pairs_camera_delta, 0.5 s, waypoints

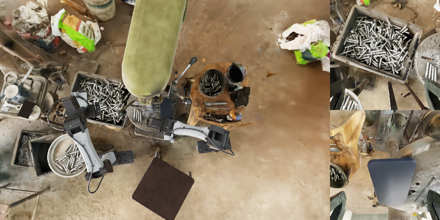R 24 72 1346, 2 -14 99, -100 3 3, 98. L -392 -16 1128, -7 -31 95, 99 -13 3, 98. Camera 2137, 0 -19 -98

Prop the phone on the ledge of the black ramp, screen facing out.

R: position x=-13 y=-1 z=-6 rotation rx=+0.7 ry=-1.2 rz=-3.4 | L: position x=+0 y=+0 z=+0
